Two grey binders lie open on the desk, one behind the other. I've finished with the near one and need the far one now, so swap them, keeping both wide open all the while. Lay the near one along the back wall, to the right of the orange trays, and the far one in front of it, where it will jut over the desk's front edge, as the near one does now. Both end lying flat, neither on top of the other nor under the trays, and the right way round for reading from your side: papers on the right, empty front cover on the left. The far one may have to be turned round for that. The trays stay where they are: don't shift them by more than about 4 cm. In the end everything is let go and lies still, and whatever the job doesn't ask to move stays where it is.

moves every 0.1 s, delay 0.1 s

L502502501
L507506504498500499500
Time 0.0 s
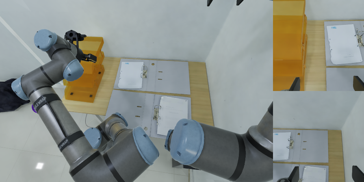C558 R568570375506588548599499489088 L422646393508587548599499486088

L516514508497501497500
L527524512494501495500
L540535516491502494500
L554545519489502493500
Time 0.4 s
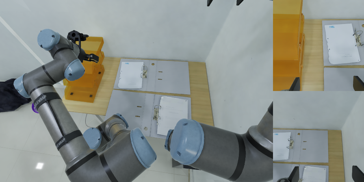C558 R568570375506588548599499489088 L427650395511588545599496485088

L569555519486502493500
L583564516485502494500
L597573510483502495500
L609580501482502497500
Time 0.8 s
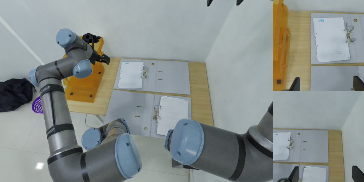C558 R568570375506588548599499489088 L444663400517592535598488485088

L587563498486501499500
L593567488486501501500
L599571477486501503500
L609580464486501505500
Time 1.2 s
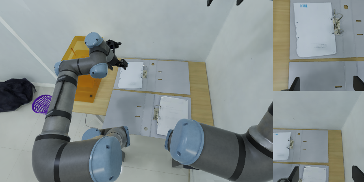C558 R568570375506588548599499489088 L467680399518596522598485485088

L587564468489501504500
L589567457490501506500
L588569447491502507500
L591574435492502508500
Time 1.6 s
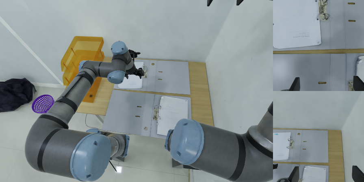C558 R568570375506588548599499489088 L490697390514598512598488486088

L571559445494501507500
L566558439495501508500
L559556436496501508500
L555555433497501508500
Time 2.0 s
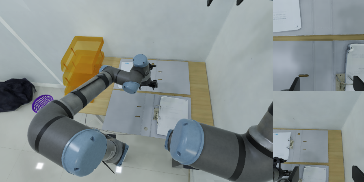C558 R568570375506588548599499489088 L508712376508599507599493485088

L548551435498501508500
L539544442499501506500
L527533456500501505500
L517521471500501503500
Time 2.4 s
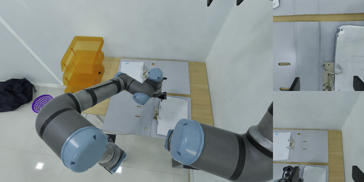C558 R568570375506588548599499489088 L519724361502600505599499484088

L509512483
L505507491
L502504496
L501502498
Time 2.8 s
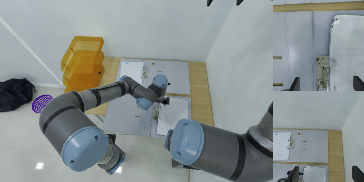C558 R568570375506588548599499489088 L522726357501600505599500484088

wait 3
L501506502499500500500
L502512505497500500500
L503516507496500501500
L504519509496500501500
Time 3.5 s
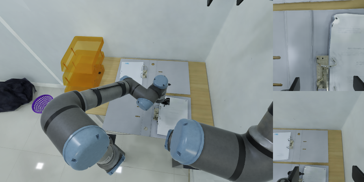C558 R568570375506588548599499489088 L522728357500600504599500484088

L505520511496500500500
L504516509497500500500
L503517507498500500493
L502518504498500500493
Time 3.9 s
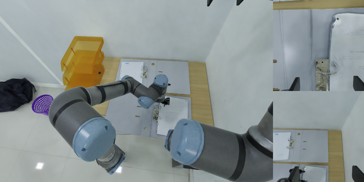C558 R568570375506588548599499489088 L523733359500600501599500484088

L502520503499500500493
L501522501
L500524500
L500524500500500500489
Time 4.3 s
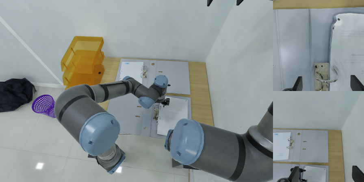C558 R568570375506588548599499489088 L523738360500600500599500484081

L500525500500500500489
L500524500500500500489
L500522500
L500520500
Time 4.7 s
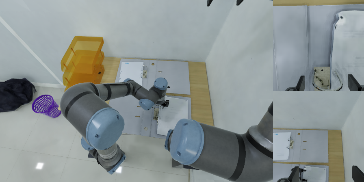C558 R568570375506588548599499489088 L523743360500600500599500484070

L500514500
L500509500
L500505500500500500460
L500502500500500500460
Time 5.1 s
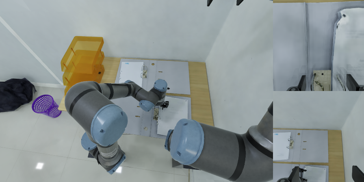C558 R568570375506588548599499489088 L523747360500600500599500484070

L500500500500500500460
hold
L500498500500500500460
L500496500500500500460
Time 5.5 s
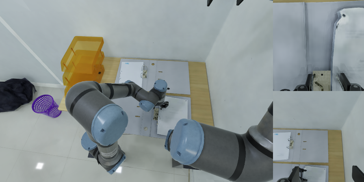C558 R568570375506588548599499489088 L523747360500600500599500484051

L499495502500498500460
L499494505500496501460
L500488506501496502490
L501483507501497503490
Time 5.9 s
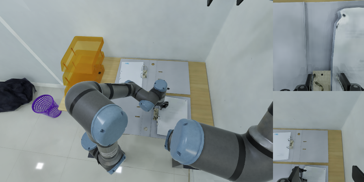C558 R568570375506588548599499489088 L523746360499600500599501485051

L501484505501498502490
L502481504501499503490
L502479503501500503490
L502476503501500504490
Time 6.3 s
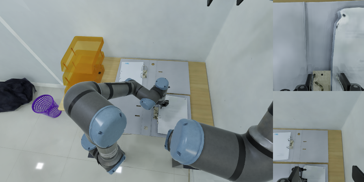C558 R568570375506588548599499489088 L523743361496600500599504487051

L502474503501500505490
L502473502501500505490
L502472502501500505490
L502475502501500504490
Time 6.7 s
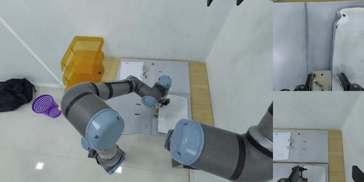C558 R568570375506588548599499489088 L523737361492600501599508487051

L502475503501500504490
L502475504501500504490
L502474504501500504490
L502473505501500504490
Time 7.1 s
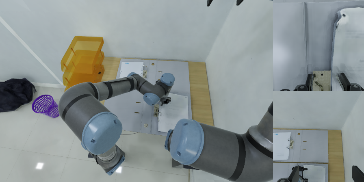C558 R568570375506588548599499489088 L523732362488599501598512487051

L501473505501500504490
L501472505501501504490
L501472505501501504490
L501476504501501503490
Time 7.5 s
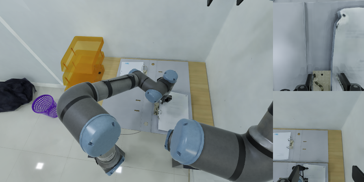C558 R568570375506588548599499489088 L523726363485599501598515487051

L501476505501500503490
L500476505501500503490
L499475506501500503490
L498474506501500503490
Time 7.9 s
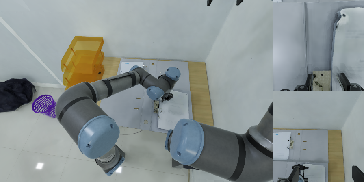C558 R568570375506588548599499489088 L523721364482598502597518486051

L498473507501501504490
L498473507501501504490
L498472507501501504490
L498475507501500503490
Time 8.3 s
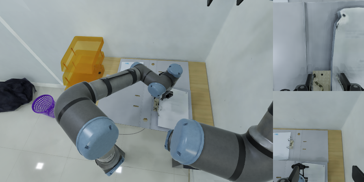C558 R568570375506588548599499489088 L523716365478598503597522486051

L495476506
L491478505
L488478505501500501490
L486478505
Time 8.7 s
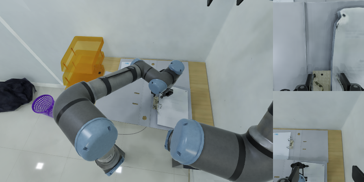C558 R568570375506588548599499489088 L521711366477597503596524486051

L485478505501500502490
L484478505
L484478504
L484480504
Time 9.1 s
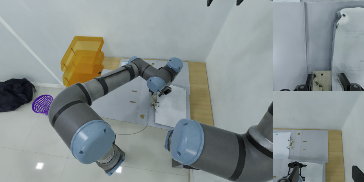C558 R568570375506588548599499489088 L518706367475597503596525486051

L488484503
L492489502
L496492502
L498495501
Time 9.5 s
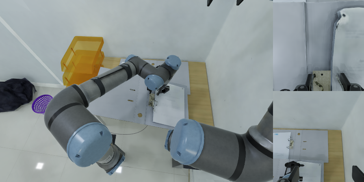C558 R568570375506588548599499489088 L515703368475597503596526486051

L499496501
L500496501
L500496501
L500496501
L500497501
L500497501
L500497501
L500497501
L500498501
L500498501
hold
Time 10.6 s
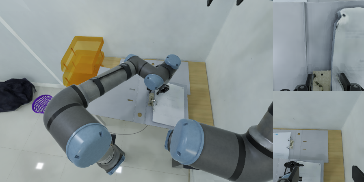C558 R568570375506588548599499489088 L515702368475597504596525486051

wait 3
L497499505
L488496520
L474491543501501500490
L454486569
L431480593502501501490
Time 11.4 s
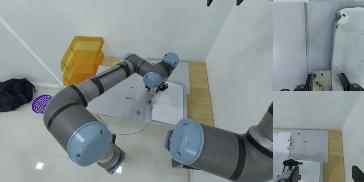C558 R568570375506588548599499489088 L511701374475597504596525486051

L440483579
L420478590
L398475596502501502490
L414480577
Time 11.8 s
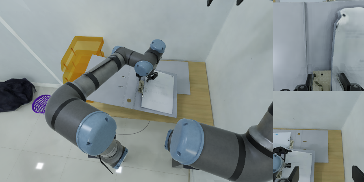C558 R568570375506588548599499489088 L494696396474597506595526486051

L390476583502500503490
L416482559501500503490
L391477563501500504490
L370473562500500505490
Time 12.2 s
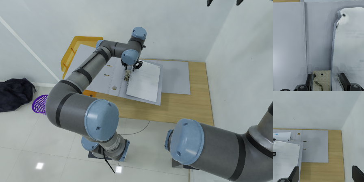C558 R568570375506588548599499489088 L470690414472596507595528486051

L391478549500500505490
L375475545500499506490
L370475536499499506490
L396480525499499505490
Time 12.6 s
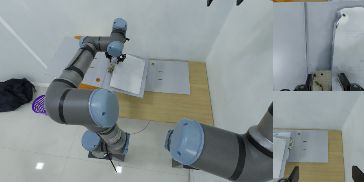C558 R568570375506588548599499489088 L441684426468595507594533486051

L396480519499499505490
L407483512499499504490
L424486508499500504490
L446490505
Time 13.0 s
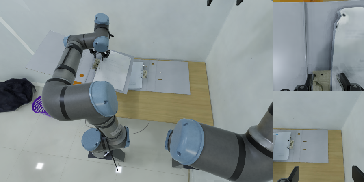C558 R568570375506588548599499489088 L417679431464593506592536487051

L467494503
L483497502
L492499501
L497500501
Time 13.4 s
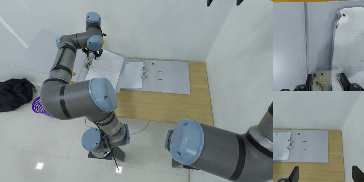C558 R568570375506588548599499489088 L408677431463593506592538486051

hold
L502501500
L503501500
L504501500
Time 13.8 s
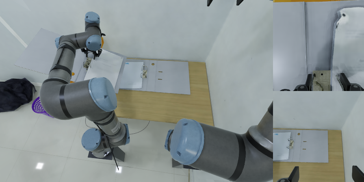C558 R568570375506588548599499489088 L408677431463593506592538486051

L504501500
L503501500
L502501500
L502501500
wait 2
R501504507
R502514528498500501500
R502532560496500503500
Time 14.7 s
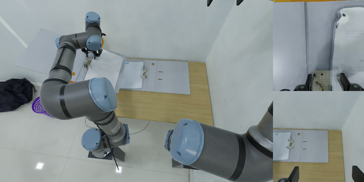C558 R568570376506588548599499489088 L408677432463593506592538486051

R498558597494500504500
R497552586494500504500
R488578610492500505500
R488562584494500503500
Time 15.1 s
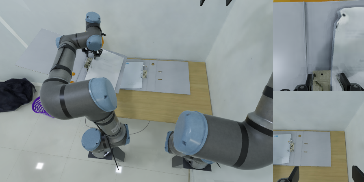C558 R568582396503590544599502489088 L409678431463593506592538486051

R475593608492500504500
R478575583494500503500
R460612605491501503500
R466591580493501502500
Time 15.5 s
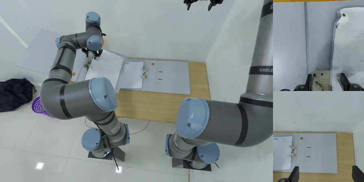C558 R563601420500592539599504489088 L409678431463593506592538486051

R444630596491501502500
R454604571493500502500
R464580551494500501500
R445614558492500501500
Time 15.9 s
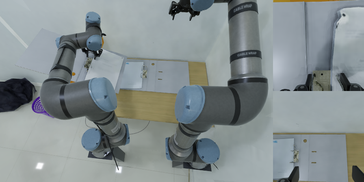C558 R552627440499595532599505488088 L409678431463593506592538486051

R456591544494500501500
R429639553491501500500
R442612539493501500500
R455586527495501500500
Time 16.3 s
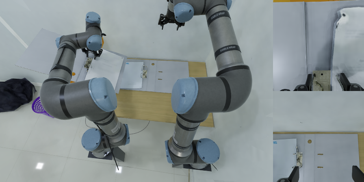C558 R539653452498596527599505487088 L409678431463593506592538486051

R439617524494500499500
R452592517495500499500
R431631514493500499500
R445604508494500499500
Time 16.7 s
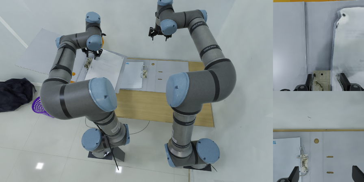C558 R526677457499597522599504487088 L409677431463593506592538486051

R433628501493500499500
R450598498495500499500
R445610491495501498500
R448606486495501498500
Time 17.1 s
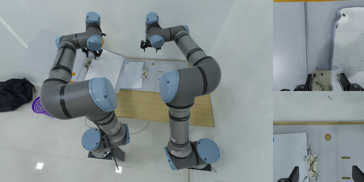C558 R511704458500598517599503487088 L409677431463593506592538486051

R455591485496501498500
R468566487497500498500
R480541491
R490523495
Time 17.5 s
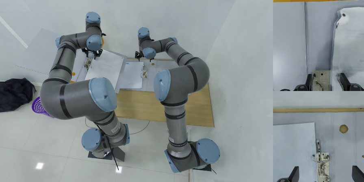C558 R501724455501599514599501486088 L409677431463593506592538486051

R495512497
R498506498
R499504499
R500502499
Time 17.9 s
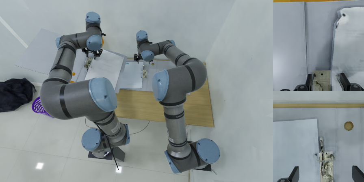C558 R500727454502599514599500486088 L409677431463593506592538486051

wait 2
R501507501496500501500
R502513501492500501500
R502518502489500501500
R503521504487500502500
R503519503488500501500
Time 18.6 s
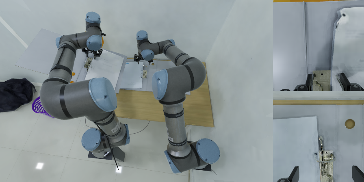C558 R501730454501600507599500487088 L409677431463593506592538486051

R502520503491500501493
R501521502494500501493
R501522501497500501493
R500524501
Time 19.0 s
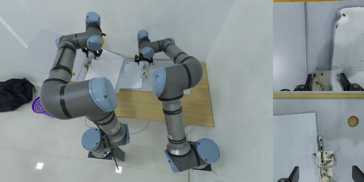C558 R501735455500600500599500487082 L409677431463593506592538486051

R500524501
R500525500500500500490
R501525500500500500490
R501524500500500500490
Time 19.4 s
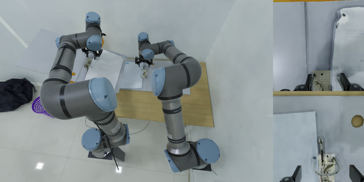C558 R501740455500600500599500487081 L409677431463593506592538486051

R501519500
R501517500
R501516500
R501512500
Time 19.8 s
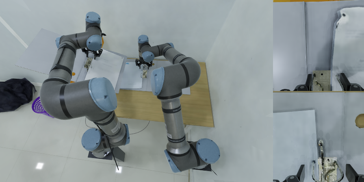C558 R501745455500600500599500487071 L409677431463593506592538486051

R500508500
R500505500500500500460
R500502500500500500460
R500501500500500500460
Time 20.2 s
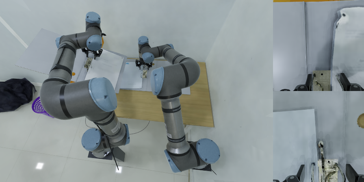C558 R501746455500600500599500487071 L409677431463593506592538486051

R500500500
R501499499500500500460
R500498499500500500460
R500492499500500500460
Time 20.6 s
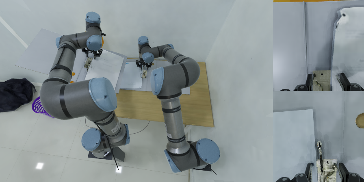C558 R501746455500600500599500487051 L409677431463593506592538486051

R500486499500500500460
R500480500
R500475501
R500472502
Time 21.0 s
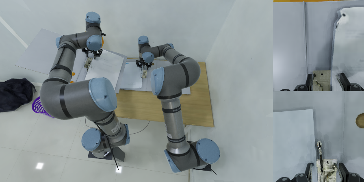C558 R501744455500600499599500487051 L409677431463593506592538486051

R500474502
R500480502
R500486502
R500490501
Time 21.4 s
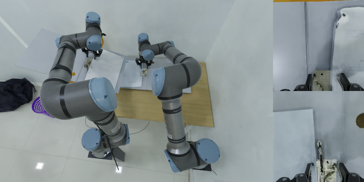C558 R501739455500600499599500487051 L409677431463593506592538486051

R500493501
R500495501
R500497501
R500498501
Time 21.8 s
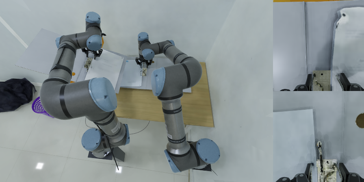C558 R501738455500600500599500487051 L409677431463593506592538486051

R500498501
hold
hold
hold
hold
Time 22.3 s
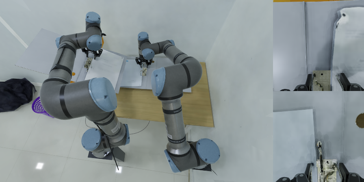C558 R501738455500600500599500487051 L409677431463593506592538486051

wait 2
R502501494500503500490 L504501501
R503501488499505500490 L508503503
R505501482499508500490 L512504504
R506502478499509500490 L515505505
R507502477500510500490 L516505506
R507502476500510500490 L516505506
